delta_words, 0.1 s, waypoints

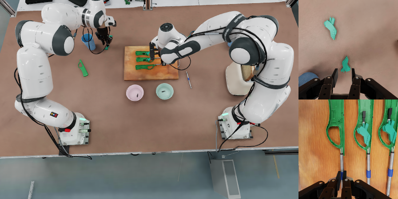R 85 1053 645, 0 100 -1, -5 1 100, 9. L -345 1052 816, -7 99 -14, 88 -1 -47, 34. Camera 1098, -1 94 33, 100 1 0

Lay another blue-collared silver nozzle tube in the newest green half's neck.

R left 3 away 1 cw 1 close 9 L left 1 near 1 ccw 1 open 1
